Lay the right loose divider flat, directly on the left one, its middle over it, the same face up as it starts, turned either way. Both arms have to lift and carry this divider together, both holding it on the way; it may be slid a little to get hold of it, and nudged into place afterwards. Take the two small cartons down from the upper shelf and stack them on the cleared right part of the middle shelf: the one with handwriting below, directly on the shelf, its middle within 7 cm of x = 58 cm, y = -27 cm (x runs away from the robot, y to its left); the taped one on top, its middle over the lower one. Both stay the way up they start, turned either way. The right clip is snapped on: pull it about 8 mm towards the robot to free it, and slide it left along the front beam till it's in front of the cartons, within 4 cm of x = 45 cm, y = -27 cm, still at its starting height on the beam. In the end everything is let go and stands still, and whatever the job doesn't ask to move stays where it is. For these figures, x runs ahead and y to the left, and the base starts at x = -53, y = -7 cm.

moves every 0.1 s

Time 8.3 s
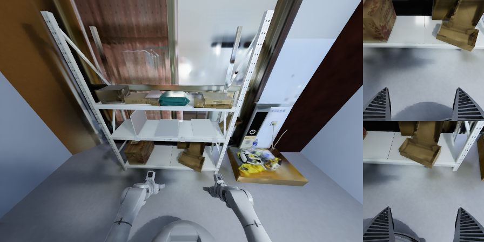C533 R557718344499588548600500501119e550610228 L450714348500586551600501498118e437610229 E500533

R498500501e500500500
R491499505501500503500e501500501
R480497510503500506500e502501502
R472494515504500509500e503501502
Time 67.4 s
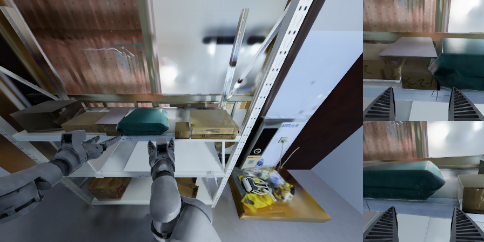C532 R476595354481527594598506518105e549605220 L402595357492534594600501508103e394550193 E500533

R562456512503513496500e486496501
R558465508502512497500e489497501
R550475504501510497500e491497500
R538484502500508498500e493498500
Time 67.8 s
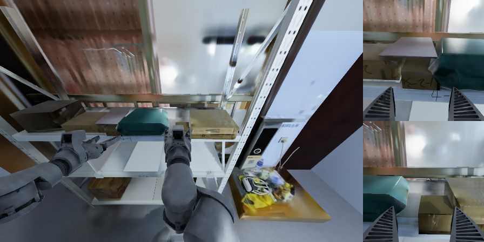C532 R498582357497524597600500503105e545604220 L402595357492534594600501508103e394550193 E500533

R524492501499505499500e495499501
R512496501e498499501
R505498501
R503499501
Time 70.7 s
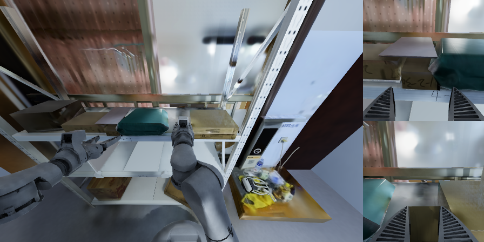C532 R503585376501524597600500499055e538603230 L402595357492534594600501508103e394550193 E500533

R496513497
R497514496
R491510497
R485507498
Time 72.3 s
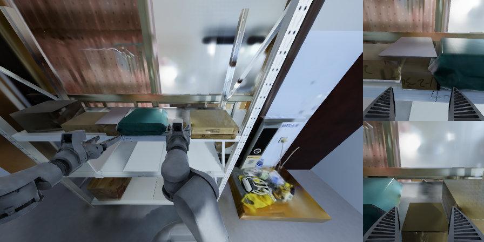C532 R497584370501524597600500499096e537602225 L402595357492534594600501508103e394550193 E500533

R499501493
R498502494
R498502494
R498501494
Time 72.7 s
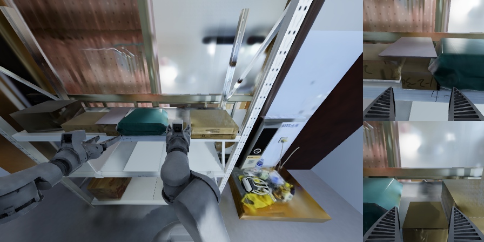C532 R498583368501524597600500499096e538601224 L402595357492534594600501508103e394550193 E500533

R498501495e497497493
R498502496e497497492
R496502495
R497500496
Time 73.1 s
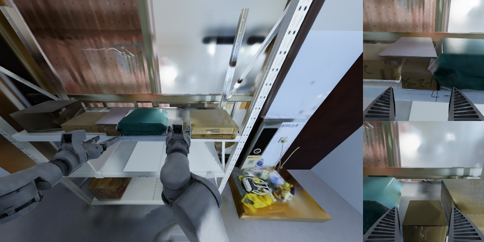C532 R498583367501524597600500499096e537601222 L402595357492534594600501508103e394550193 E500533

R497500497
R497501496
R498501496
R499500496
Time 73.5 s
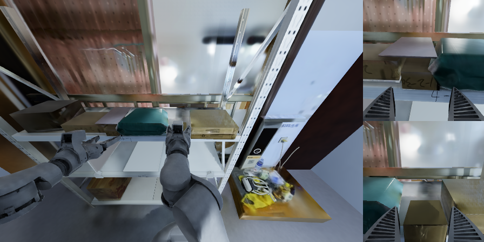C532 R498583366501524597600500499096e537601221 L402595357492534594600501508103e394550193 E500533

R498501496
R498502497
R498501497
R498501496
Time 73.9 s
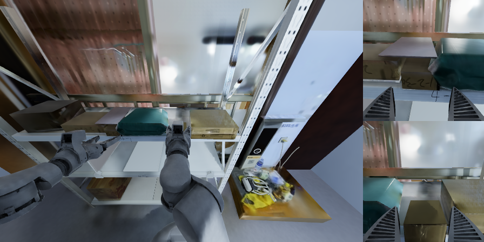C532 R498582365501524597600500499096e538600220 L402595357492534594600501508103e394550193 E500533

R498501496
R498502497e497497495
R498502498e497497495
R496502498
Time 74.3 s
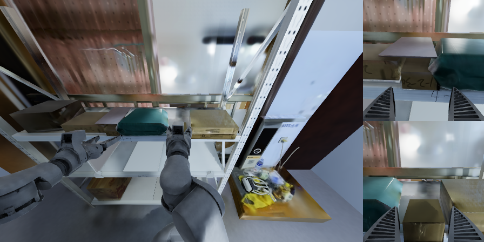C532 R498583364501524597600499499096e537600219 L402595357492534594600501508103e394550193 E500533

R496501499
R496500499
R497501500
R498501500
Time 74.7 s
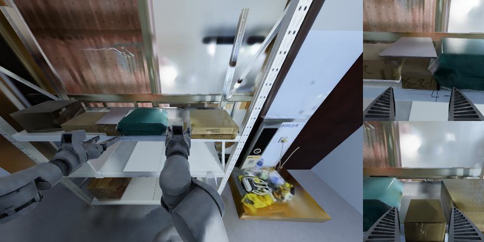C532 R498582364500524597600500500096e537600219 L402595357492534594600501508103e393550194 E500533

hold
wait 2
R499507500498500500500 L499502506
R499513500496499500500 L498503511
R500517500496499500500 L497503514
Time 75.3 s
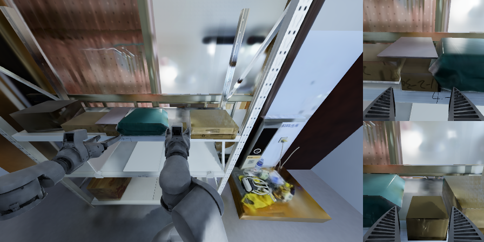C532 R497585364499527596600500501096e536599218 L402595360492534594600502508103e392551196 E500533

R502517500496500500500 L498503515
R502517500496500500500 L498503515500499500500
R501517501496499499500 L497503515
R501518500496499499500 L498502515
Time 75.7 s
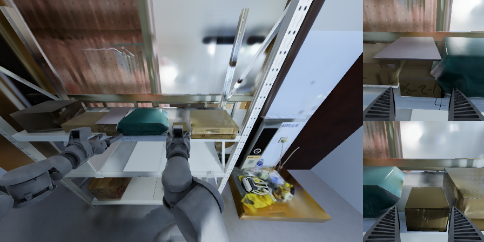C532 R497591364499532595600500502096e536599218 L401597365492534594600502508103e390553202 E500533

R501517500496499500500 L497502514
R501512500497500500500 L499502509
R501508506 L499501506
R501508511 L499501505
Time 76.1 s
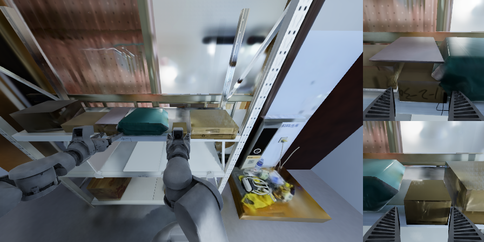C532 R497596365498535594600500502096e535599218 L400597368492534594600502508103e388553205 E500533

R501507514 L499501505
R501504510e503505512 L500501504
R500501505500500500490e503504509 L500501503500499499490
R503499503500500499490 L500501501500499499490
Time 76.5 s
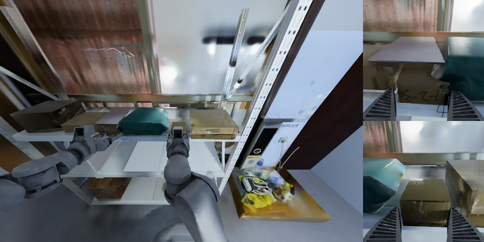C532 R496597367498535594600500502088e536600221 L400597369491534594600502509097e388554206 E500533

R502501502500500499481 L500500501500500499481
R502501502500500500481 L500500501500500499481
R502501501500501500481 L500501501500500499481
R502501501500501500490 L500501500500500499481
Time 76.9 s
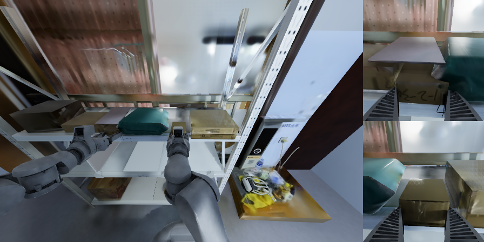C532 R497597368498535594600500502081e536600221 L400597369491534594600502509088e388554206 E500533

R502501501500500500490 L500500500500500500490
R501501501500500500490 L500501500500500500490
R501500494 L501501495500500500490
R501499488500499500490 L501500489
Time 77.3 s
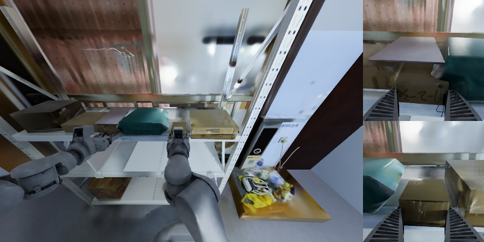C532 R497597366498535594600500502081e536600220 L400597368492534594600501509088e388554205 E500533

R501499485500498500490 L501500486
R501499485500498499490 L500500486
R500498485500498499490 L500500486
R501498485500498500490 L500500486
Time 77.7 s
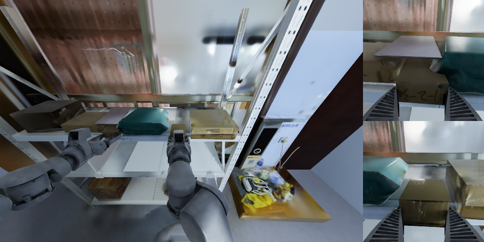C532 R497597360495535594600500505081e540600216 L401597363492534594600501509088e391553200 E500533

R502498485 L500500486
R501498485500498500490 L500500486
R501499491 L500499491
R501499491 L500499491
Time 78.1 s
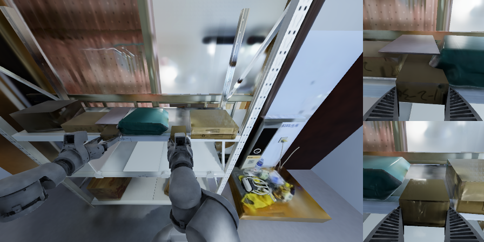C532 R497596355493535593600500507081e544600212 L401597358492534594600500509088e393551195 E500533

R500498487500498500490 L500499489
R502497485 L500498486
R502498485500498500490 L500498486
R501499485 L500498486
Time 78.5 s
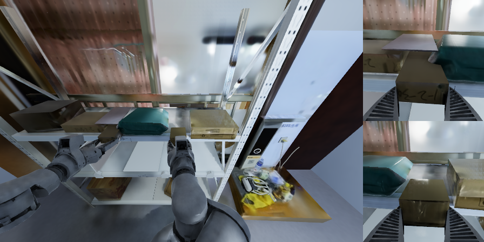C532 R497596350491535593600500510081e547600208 L402597353492534594600500509088e396549189 E500533

R501498485500498500490e509495484 L500498487
R501498485 L500498487
R500498485500498500490 L500497486
R501498491 L499497491
